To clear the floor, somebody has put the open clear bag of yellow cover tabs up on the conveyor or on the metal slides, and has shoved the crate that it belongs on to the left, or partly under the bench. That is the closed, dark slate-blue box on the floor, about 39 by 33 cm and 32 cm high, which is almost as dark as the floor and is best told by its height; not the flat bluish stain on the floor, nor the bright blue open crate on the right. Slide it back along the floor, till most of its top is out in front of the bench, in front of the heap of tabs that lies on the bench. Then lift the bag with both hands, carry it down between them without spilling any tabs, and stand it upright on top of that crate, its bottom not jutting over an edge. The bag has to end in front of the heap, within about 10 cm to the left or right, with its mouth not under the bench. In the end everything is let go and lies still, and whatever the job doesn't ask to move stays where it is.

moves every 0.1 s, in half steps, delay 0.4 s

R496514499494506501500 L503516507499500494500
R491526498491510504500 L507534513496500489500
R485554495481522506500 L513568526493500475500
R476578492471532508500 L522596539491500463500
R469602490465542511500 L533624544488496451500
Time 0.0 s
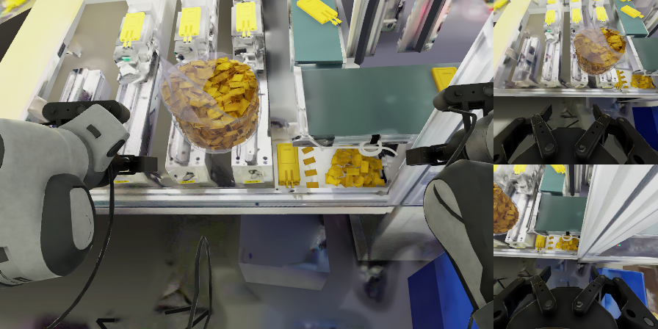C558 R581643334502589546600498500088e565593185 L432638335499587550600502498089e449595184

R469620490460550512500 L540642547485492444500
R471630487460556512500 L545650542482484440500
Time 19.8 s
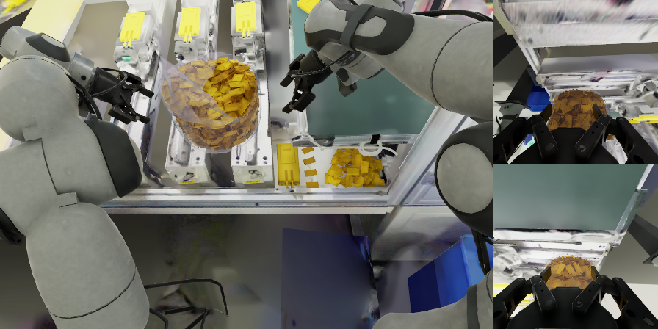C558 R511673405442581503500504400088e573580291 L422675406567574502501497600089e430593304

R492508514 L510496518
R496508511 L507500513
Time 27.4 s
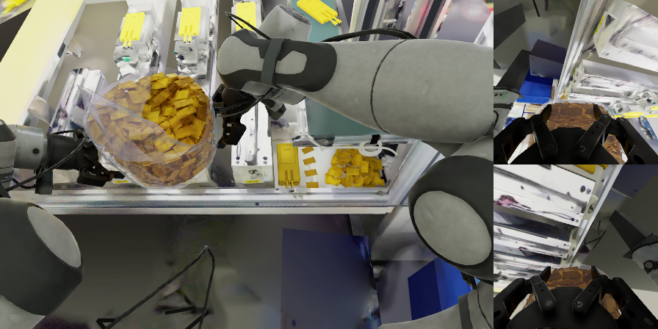C558 R464669372445582486529504405088e560576284 L412668356568569526467496594089e435568255

R423544336496494513500 L581538384509508484500
R442554350496498513500 L598548407509512482500
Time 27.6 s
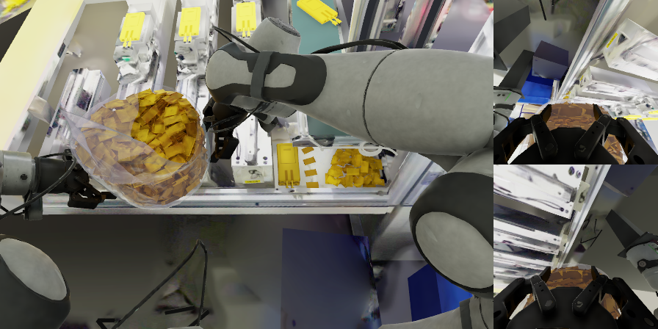C558 R460671362445582483534503406088e559574280 L409671344566569529463497593089e436567247

R455558364494500513500 L611552423509514482500
R468556380494504513500 L623552443509518482500
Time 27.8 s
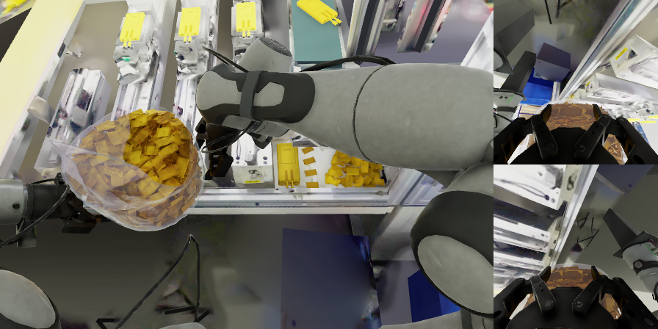C558 R456675352446582480537503407088e557573277 L406676332565569531460497591089e437567240

R477554390494506513500 L630550456508520480500
R481548402493508516500 L637546469508522478500
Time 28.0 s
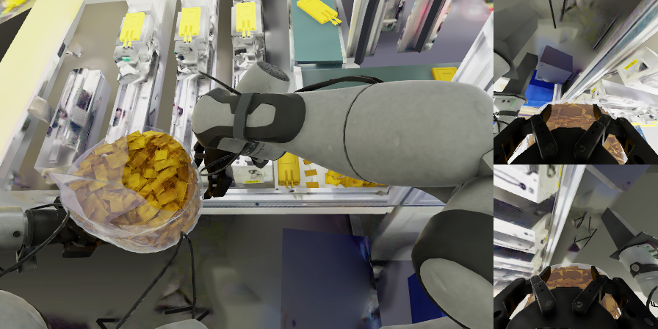C558 R456682343446582479539503408088e556572274 L406683322564570532458497591089e437567237

R482542410493508516500 L641544479508524478500
R487534423493510516500 L647540490510524476500
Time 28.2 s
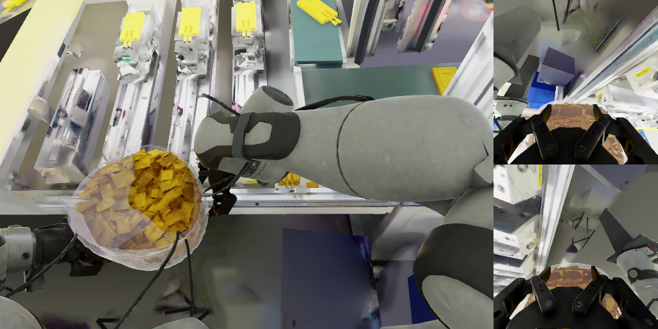C558 R458690336446582480539503408088e555571272 L408691314564570532458497591089e438567236

R489530433493510516500 L650536497508526476500
R490524439493510518500 L654532505507526474500
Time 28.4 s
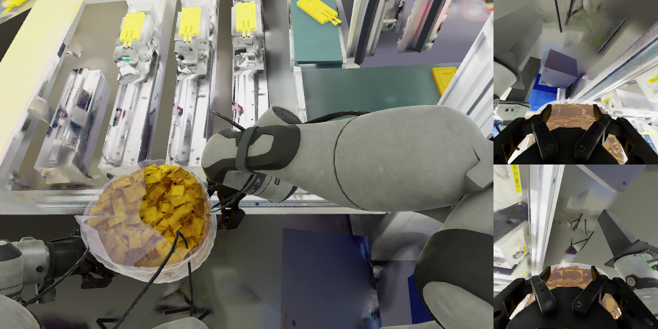C558 R462699331445581480537503407088e555571271 L412698310564571531460497591089e437567236

R489522445492510520500e494502501 L656530506507526474500
R491520453492510522500 L659526510505524475500
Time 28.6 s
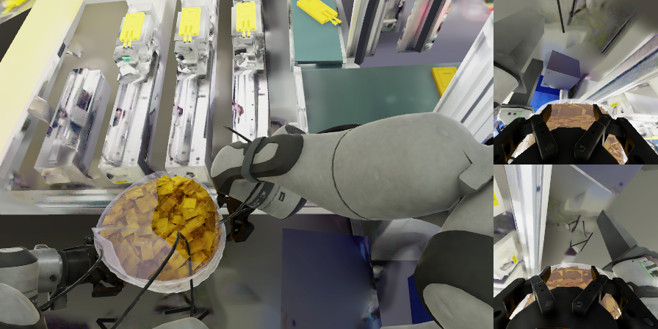C558 R468706326445581482535503406088e555571271 L417705307564571529462497593089e436567239

R490520457492510522500 L661524511505524475500
R490520461492510522500 L664520515506526476500
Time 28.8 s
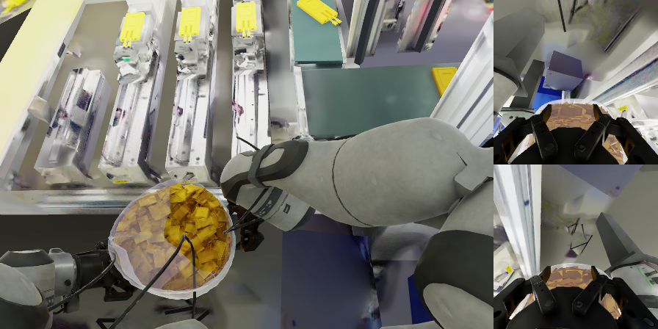C558 R473712323445582484532503405088e555571271 L422711305565571527465497594089e434567243

R493518465494510522500 L666518514504526477500
R496518468494512524500 L671516518503526475500
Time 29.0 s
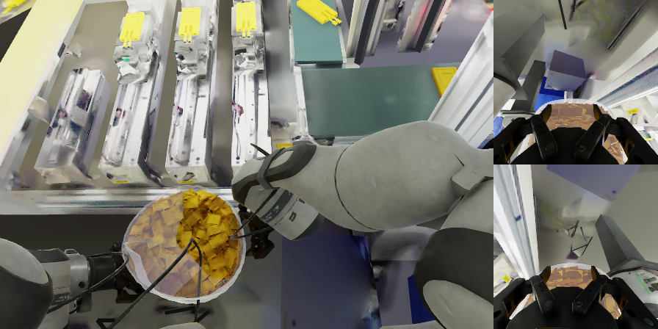C558 R480717321444582486528503404088e555571271 L428716305567570525469496595089e433567249

R499516472495512525500 L675514519503526475500
R506516476495512525500 L682512522503528475500
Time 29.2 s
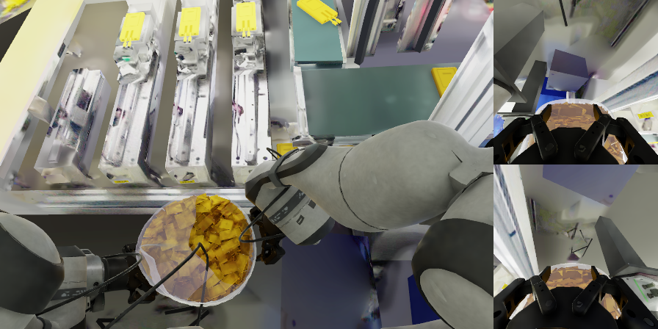C558 R486721319443582488525503403088e556571273 L434720305568570522472496596089e432568256

R508516480495514527500 L686512523503528475500
R517516482497516527500 L693510527503530475500
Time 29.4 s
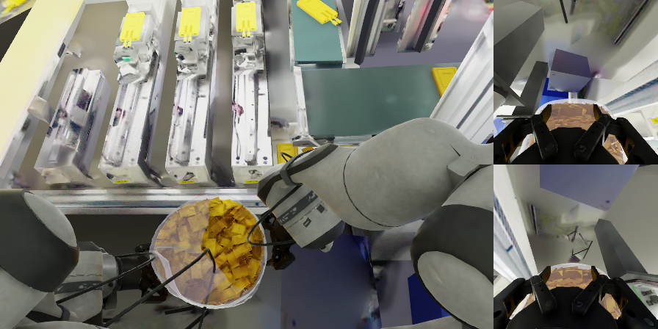C558 R493726317444582490521503402088e557572275 L440725305568570520476496597089e433569262

R522518486499518527500 L696510531503530473500
R529518490499518529500 L706512533503532473500
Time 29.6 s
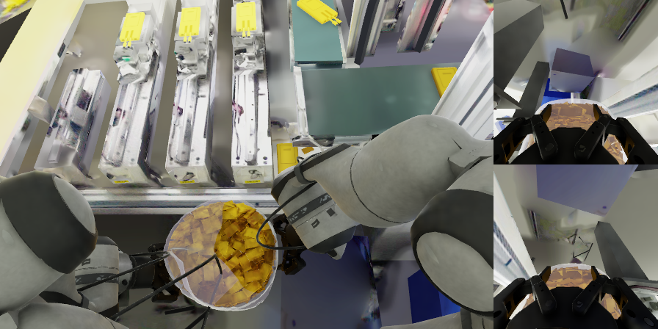C558 R500730316444582493517503402089e558573278 L447729306569571517479497598089e434571269

R535520493501520528500 L713516536503534473500
R544524494502522530500 L724520540503534475500
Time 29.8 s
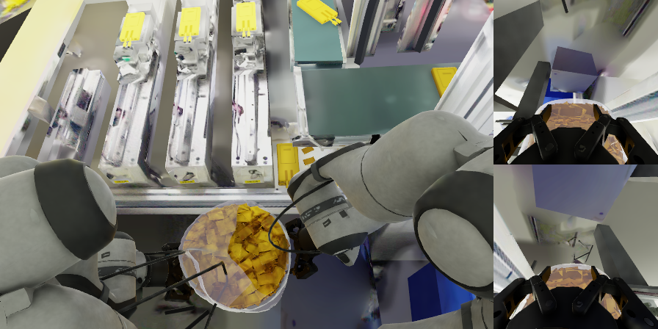C558 R508735314444582494513502401089e561574281 L454733306569571514483497599089e437572276

R550526494504522530500 L730526541503536475500
R552532494504522530500 L738534539503536475500
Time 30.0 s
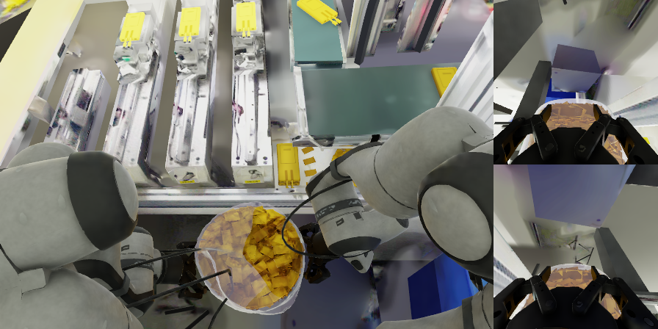C558 R517739313444583497509502400089e564576284 L463736307570571510488497599089e441575282

R552536496506522529500 L741540536501536475500
R545546501506520529500 L739554535501532475500
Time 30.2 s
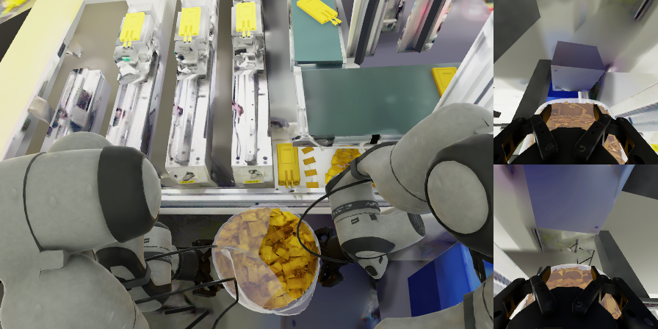C558 R524742312444583498505502400089e568577287 L470738309571570508492498600089e444577286

R538556505508520529500e594578553 L734564532501530475500e591600578
R520570508510516529500e591596560 L721580526501528475500e585616581
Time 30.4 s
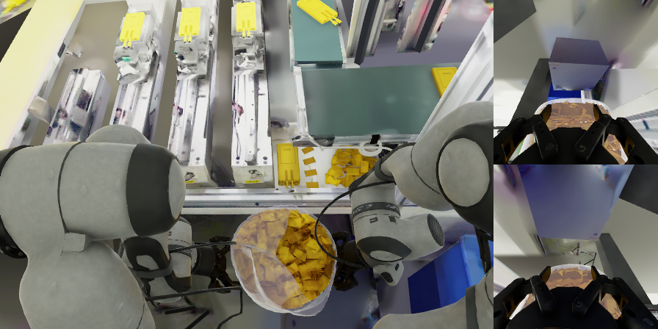C558 R538748310444583502498501400089e575581292 L483743311571570502499498600089e451581293

R506582511510514529500 L710592522499526476500
R484594513510510529500 L689606516499522476500
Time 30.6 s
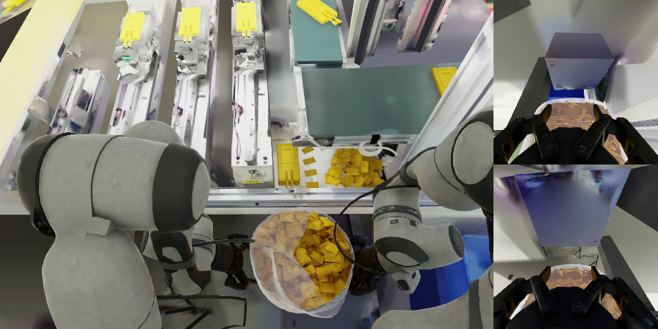C558 R549753309445583506491501400089e583585295 L494748313572570497505498600089e458586298

R467600517512508528500 L675616511500518478500
R449598518512506528500 L654618505500514478500
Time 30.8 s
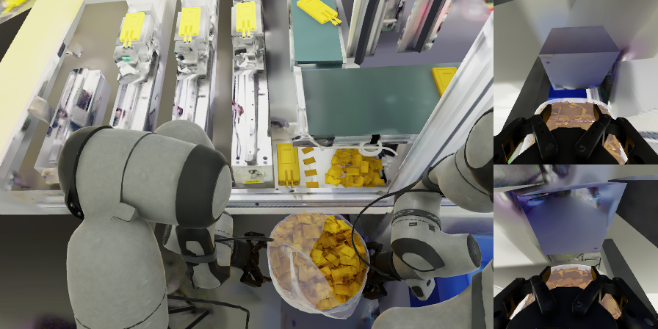C558 R559759308445583509486501401089e590590299 L505754315571570494511498599089e464592303

R432594519514504528500 L641616501500512478500
R423574521513504526500 L623598502502512477500
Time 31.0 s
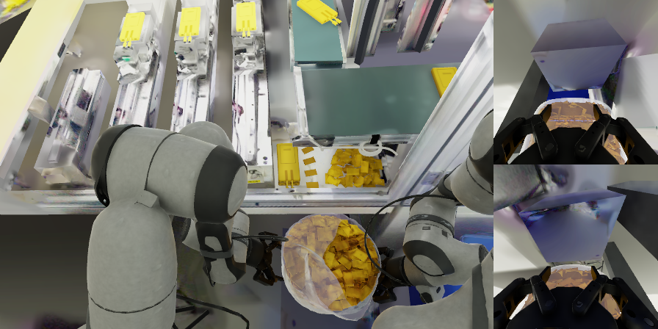C558 R565765307446583511482501402089e595596302 L511759316571569491514498599089e467597307

R415556525515502526500 L611582505502510479500
R416532527515502524500 L597558507502508479500
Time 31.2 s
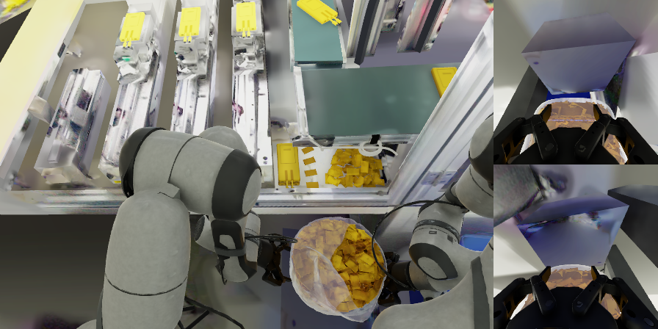C558 R572777307446583512479500402088e602608308 L519771317571569488517499598089e472609313

R420514528514502522500 L589540509504506481500
R422498528516504519500 L584528512504506481500
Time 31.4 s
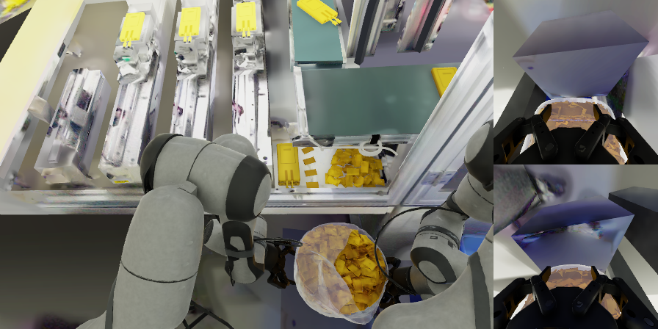C558 R575787306445583512478500402088e606618311 L522781317571569487519500598089e476618316

R425490525514504518500 L580520511504506481500
R425486523514504520500 L577516509502506481500
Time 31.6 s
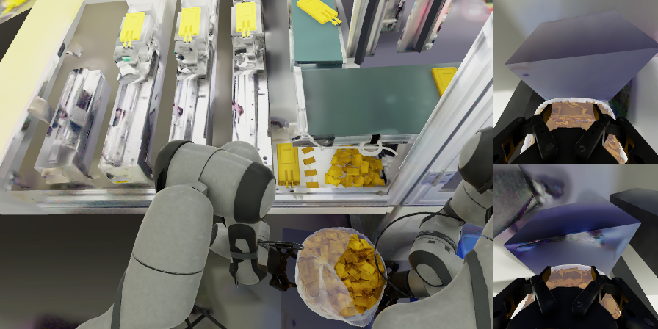C558 R576795305445583512478499402088e608626313 L523789317571569486519500598089e477626318

R423484523514504520500 L577512507502506481500
R425480521514504518500 L570510505503506483500
